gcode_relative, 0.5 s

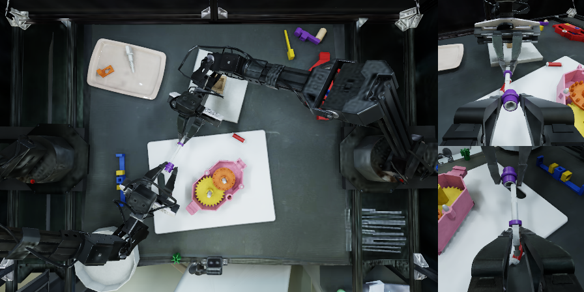R 53 84 64, -84 42 -34, 46 89 -4, 7. L -25 119 82, 79 -43 -44, -47 -88 2, 21. Camera 15 -8 701, 3 -1 -100, 0 -100 1

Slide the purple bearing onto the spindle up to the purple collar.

T1 G91 G1 X-0.8 Y0.6 Z-0.1 A-0.1 B0.1 C0.7 S0.0
T2 G91 G1 X0.0 Y0.1 Z-0.3 A-0.3 B0.1 C0.2 S0.1
